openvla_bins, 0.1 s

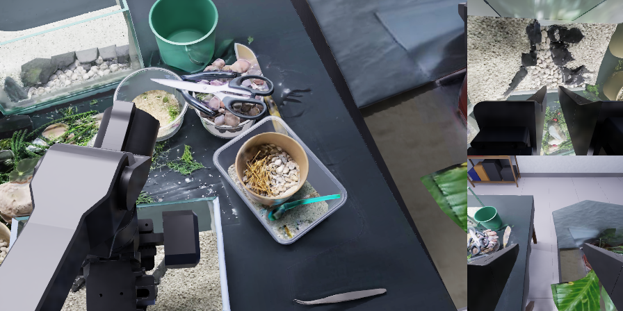R 286 -165 561, -26 -39 88, 94 -31 15, 86. L -141 126 646, -13 43 89, -99 4 -16, 15. Camera 718, 0 -43 -91

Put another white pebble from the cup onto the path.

128 128 128 128 128 128 255 128 127 124 128 129 128 45
